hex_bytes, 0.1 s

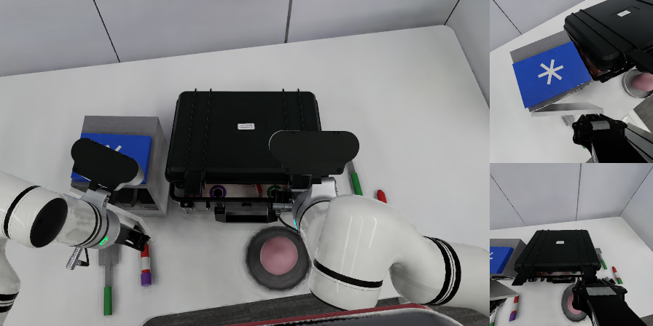R 88 630 241, 1 86 51, 100 0 -1, 22. L -190 716 195, 8 98 19, 91 0 -41, 7. Camera 827, 0 91 42, 100 0 0

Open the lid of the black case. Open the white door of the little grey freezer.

8DC7FC7928007F5802FFF74E7D67DA7AF7FF97FFFF
